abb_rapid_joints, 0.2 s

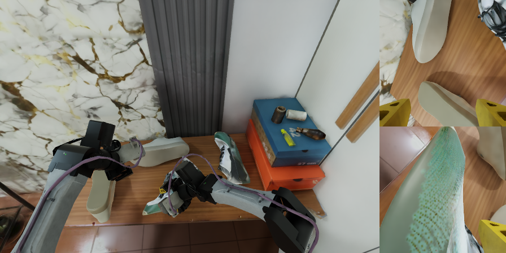R joints 46 105 73 -17 -25 -83, 279 77 117, 10 71 -69, 64 49 60, 64. L joints -16 88 105 -74 1 52, 343 209 304, 51 -17 -84, -82 -40 -41, 58. Camera -56 4 872, 69 -5 -72, -8 -100 -2
T_ROB_R: MoveAbsJ [45.9,105.4,72.7,-17.4,-24.9,-82.6], vmax, fine, tool0;
T_ROB_R: g_MoveTo 64.3;
T_ROB_L: MoveAbsJ [-15.7,88.3,105.0,-74.3,1.4,52.4], vmax, fine, tool0;
T_ROB_L: g_MoveTo 58.4;

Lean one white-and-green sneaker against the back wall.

T_ROB_R: MoveAbsJ [45.8,102.8,66.9,-1.1,-26.9,-89.9], vmax, fine, tool0;
T_ROB_R: g_MoveTo 23.5;
T_ROB_L: MoveAbsJ [-19.7,92.0,108.7,-72.3,0.7,63.7], vmax, fine, tool0;
